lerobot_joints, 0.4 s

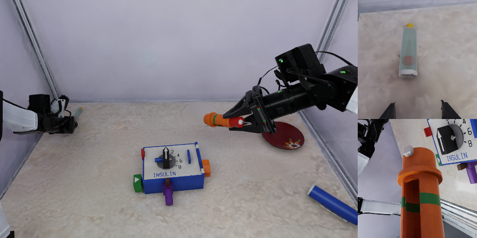R joints 29 81 78 -42 -41 67, 264 -115 296, 13 84 -53, -27 -49 -83, 32. L joints 8 124 74 9 9 9, 550 457 40, 76 -5 -65, -7 -100 -1, 46. Camera -169 10 665, 77 0 -64, 0 -100 0
{"right_j1.pos": 29.3, "right_j2.pos": 81.2, "right_j3.pos": 78.1, "right_j4.pos": -41.7, "right_j5.pos": -40.6, "right_j6.pos": 67.5, "right_grip.pos": 33, "left_j1.pos": 8.4, "left_j2.pos": 123.7, "left_j3.pos": 73.7, "left_j4.pos": 9.4, "left_j5.pos": 9.3, "left_j6.pos": 8.5, "left_grip.pos": 48}

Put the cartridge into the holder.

{"right_j1.pos": 29.3, "right_j2.pos": 81.2, "right_j3.pos": 78.1, "right_j4.pos": -41.7, "right_j5.pos": -40.6, "right_j6.pos": 67.5, "right_grip.pos": 0, "left_j1.pos": 9.2, "left_j2.pos": 124.8, "left_j3.pos": 77.5, "left_j4.pos": 6.8, "left_j5.pos": 9.2, "left_j6.pos": 7.9, "left_grip.pos": 49}
